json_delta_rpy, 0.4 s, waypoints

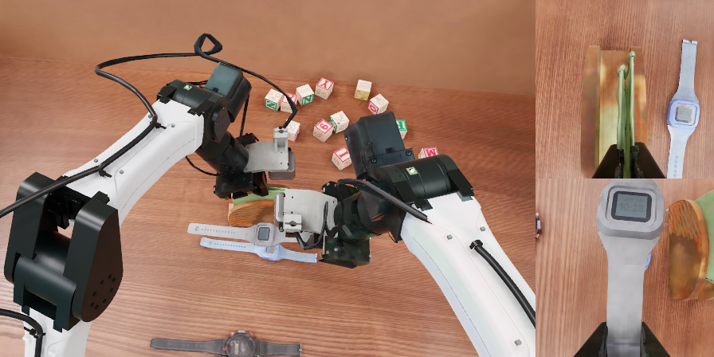R 305 -69 188, 9 44 -89, 99 4 12, 16. L 416 17 113, -1 -50 -87, -100 -7 5, 5. Camera 40 -17 805, 50 3 -87, 10 -99 2

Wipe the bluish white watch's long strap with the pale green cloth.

{"right": {"position": {"x": 0.1, "y": -0.3, "z": 0.2}, "grip": 0.00}, "left": {"position": {"x": 1.3, "y": -0.9, "z": 81.0}, "rotation": {"roll": -0.3, "pitch": -7.1, "yaw": -0.1}, "grip": 0.00}}
